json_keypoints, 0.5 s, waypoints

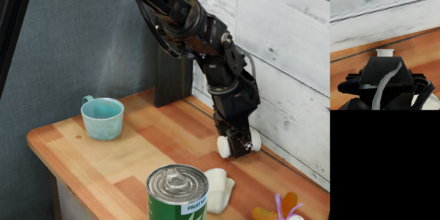R 380 126 20, 28 -5 -96, -19 -98 0, 24. Camera -10 -349 431, 44 74 -51, 86 -51 0
{"arm": {"points": [346.5, 131.6, 135.3, 384.0, 147.0, 20.3, 375.7, 104.2, 20.1]}}

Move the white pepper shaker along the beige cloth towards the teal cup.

{"arm": {"points": [328.9, 175.0, 161.0, 360.7, 160.4, 45.8, 347.7, 145.1, 45.9]}}
